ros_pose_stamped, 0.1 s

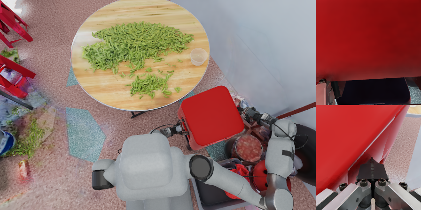R 333 -567 875, 67 37 -65, 70 -61 38, 0. L 292 -303 694, 27 -93 -26, -96 -26 -9, 70. Camera -6 -40 1935, 36 -2 -93, -9 -100 -1
right_pose: {position: {x: 0.3335, y: -0.5668, z: 0.8753}, orientation: {x: 0.792, y: 0.444, z: 0.419, w: 0.003}}
right_gripper: {position: 0.0000}
left_pose: {position: {x: 0.2924, y: -0.3028, z: 0.6942}, orientation: {x: 0.612, y: -0.506, z: 0.504, w: 0.340}}
left_gripper: {position: 0.0704}

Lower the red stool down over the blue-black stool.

right_pose: {position: {x: 0.3463, y: -0.5749, z: 0.8476}, orientation: {x: 0.789, y: 0.452, z: 0.415, w: -0.021}}
left_pose: {position: {x: 0.3080, y: -0.3342, z: 0.7061}, orientation: {x: 0.600, y: -0.504, z: 0.512, w: 0.353}}
left_gripper: {position: 0.0695}
